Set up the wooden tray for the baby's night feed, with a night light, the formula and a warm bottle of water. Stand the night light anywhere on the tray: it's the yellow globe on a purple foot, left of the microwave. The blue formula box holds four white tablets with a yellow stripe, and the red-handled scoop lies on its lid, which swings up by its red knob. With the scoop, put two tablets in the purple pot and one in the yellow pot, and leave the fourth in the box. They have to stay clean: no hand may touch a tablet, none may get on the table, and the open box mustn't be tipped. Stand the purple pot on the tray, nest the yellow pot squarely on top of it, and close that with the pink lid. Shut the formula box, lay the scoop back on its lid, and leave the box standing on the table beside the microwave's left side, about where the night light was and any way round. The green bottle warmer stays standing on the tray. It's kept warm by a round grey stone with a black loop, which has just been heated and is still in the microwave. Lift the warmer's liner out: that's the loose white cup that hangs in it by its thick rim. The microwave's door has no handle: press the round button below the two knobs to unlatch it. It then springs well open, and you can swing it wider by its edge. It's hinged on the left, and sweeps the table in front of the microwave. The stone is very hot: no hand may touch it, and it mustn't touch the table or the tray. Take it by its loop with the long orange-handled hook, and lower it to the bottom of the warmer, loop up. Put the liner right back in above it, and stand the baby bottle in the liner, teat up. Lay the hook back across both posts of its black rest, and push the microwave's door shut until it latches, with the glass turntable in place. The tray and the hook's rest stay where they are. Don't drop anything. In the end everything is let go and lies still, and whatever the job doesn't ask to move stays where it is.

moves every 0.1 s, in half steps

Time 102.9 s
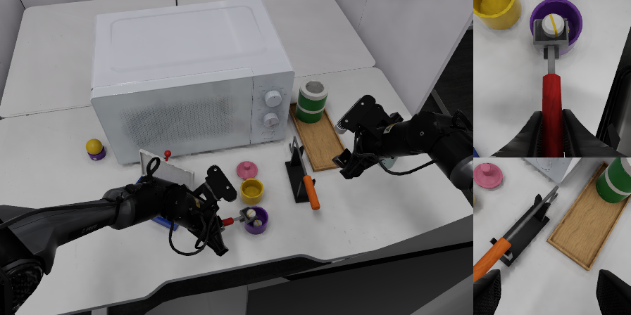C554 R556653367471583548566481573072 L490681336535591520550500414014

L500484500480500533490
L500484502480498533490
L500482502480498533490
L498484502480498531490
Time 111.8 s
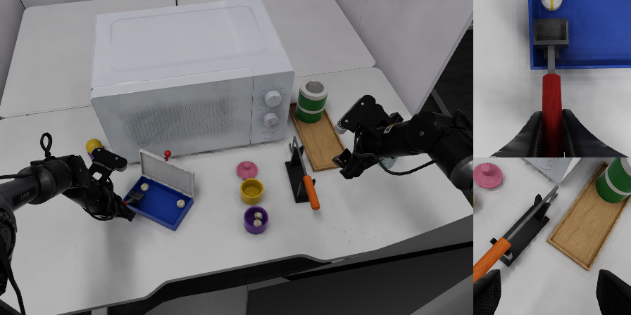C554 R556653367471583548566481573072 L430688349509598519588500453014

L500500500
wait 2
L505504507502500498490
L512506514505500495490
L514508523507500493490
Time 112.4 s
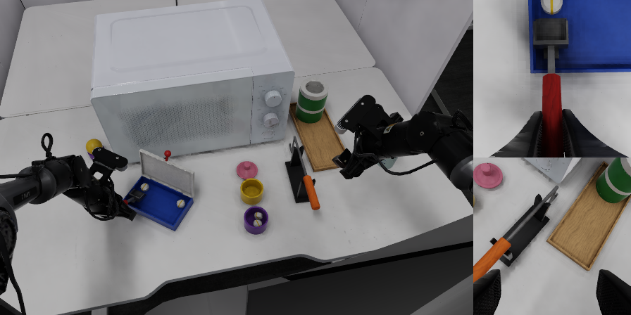C554 R556653367471583548566481573072 L430689350510597520588500453014

L518510527510500492490
L518512525512500490490
L516512525514500490490
L515512521514500490490
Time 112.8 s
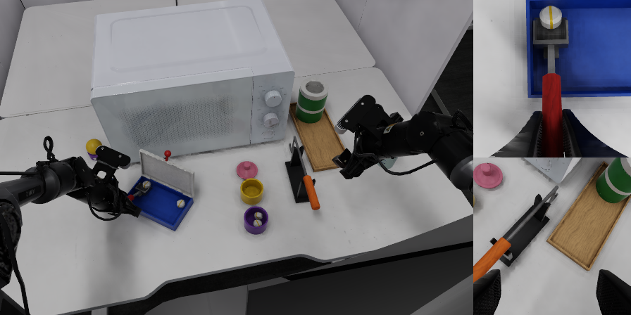C554 R556653367471583548566481573072 L433690354514596525588499453014

L511512518514500492490
L506508511509500493490
L501504506505498497490
L498500500507498497490
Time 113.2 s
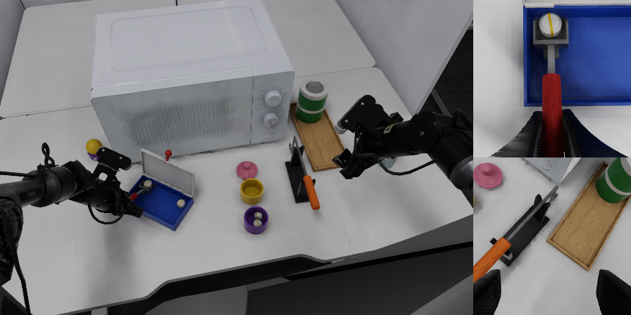C554 R556653367471583548566481573072 L434692356517594530588499452014

L495496493511498494490
L490484486514498492490
L489472482514500492490
L489458484515498495490
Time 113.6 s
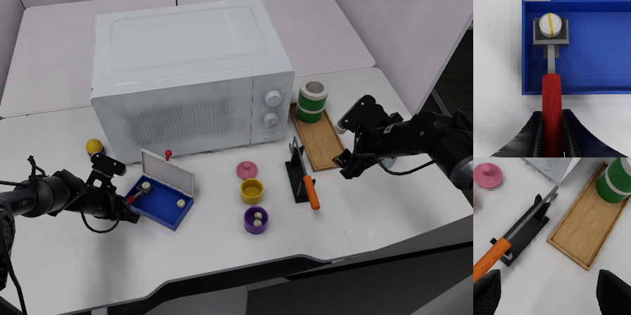C554 R556653367471583548566481573072 L433690353520591535588499452014

L489450484516498493490
L491448482516500493490
L493448483516500491490
L500464486510502492490
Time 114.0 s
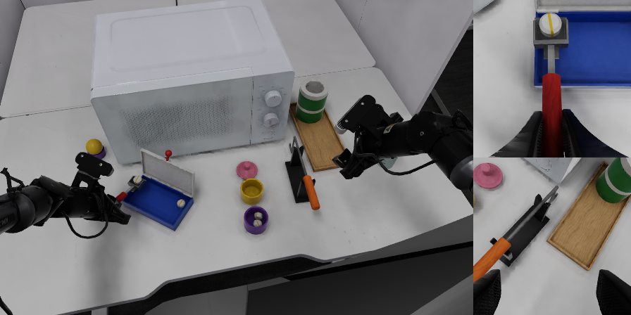C554 R556653367471583548566481573072 L431684351521588543589501454014

L503478492505502495490
L505488497
L505492497
L503492496
L503492496
L504490499
L504490499
L504490499
L502490498
L502490498
L504490499
L504490499
L504490499
L502492498
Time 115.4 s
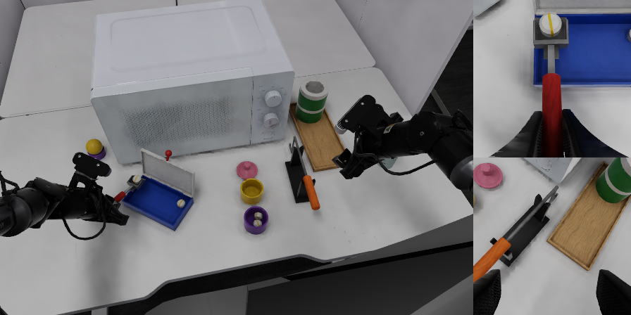C554 R556653367471583548566481573072 L431682350523587544588501453014

L502490498
L502494498
L502494500
L502494500
L502494500
L502494500
L502494500
L502494500
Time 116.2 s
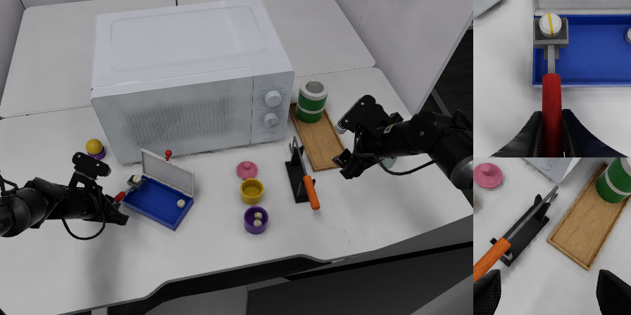C554 R556653367471583548566481573072 L431682350523587544588500453014

L502494500
L502496500
hold
hold
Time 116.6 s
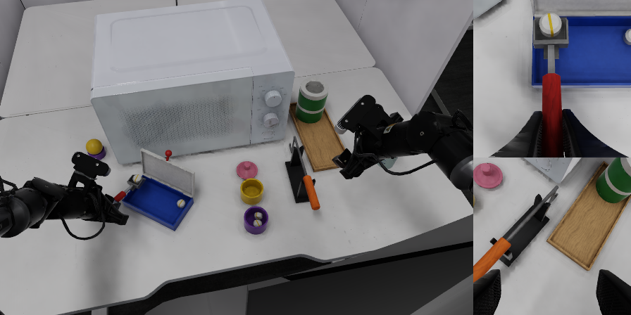C554 R556653367471583548566481573072 L431681350524586544588500453014

hold
L497484493
L494470487
L517462472500502500490
L541462462500506500490
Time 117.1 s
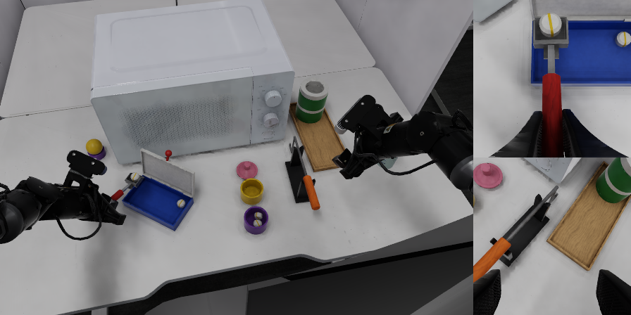C554 R556653367471583548566481573072 L432676348524586546588500453014

L547472465
L559488464498508500490
L569500465498508500490
L577502467498508500490
